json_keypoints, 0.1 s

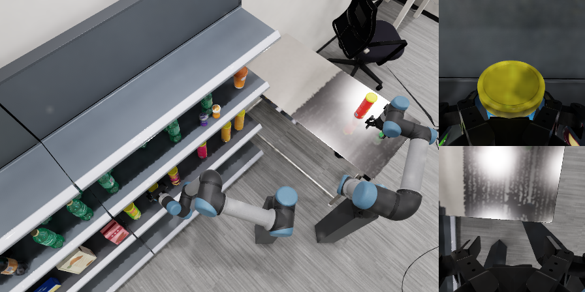R 326 -254 573, 1 -1 -100, -67 -74 0, 85. L 161 1035 178, 63 59 -50, 69 -73 0, 70. Camera -520 608 2080, 46 0 -89, -1 -100 0
{"right": {"points": [324.5, -252.4, 692.9, 360.8, -215.1, 572.7, 290.4, -293.1, 573.1]}, "left": {"points": [85.6, 963.6, 238.6, 192.1, 1001.9, 178.4, 130.3, 1067.5, 178.2]}}

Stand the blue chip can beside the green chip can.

{"right": {"points": [324.5, -252.4, 692.8, 360.7, -215.1, 572.6, 290.4, -293.1, 573.1]}, "left": {"points": [82.9, 961.8, 240.4, 194.4, 994.9, 180.1, 122.4, 1071.3, 180.3]}}
